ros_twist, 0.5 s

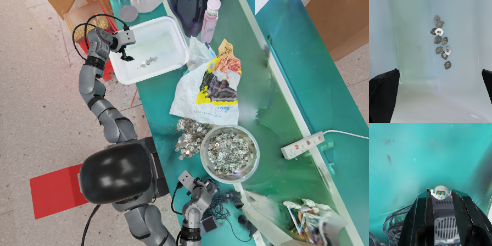R 187 -120 85, 2 19 -98, 85 52 12, 20. L 68 525 171, 43 18 -89, -2 -98 -21, 79. Camera 173 9 875, 5 17 -98, 96 -29 0

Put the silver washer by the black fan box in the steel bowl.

right_twist: {linear: {x: 0.250, y: 0.025, z: 0.004}, angular: {x: 0.57, y: -0.24, z: -0.95}}
right_gripper: {position: 0.000}
left_twist: {linear: {x: 0.000, y: 0.000, z: 0.000}, angular: {x: 0.00, y: 0.00, z: 0.00}}
left_gripper: {position: 0.080}
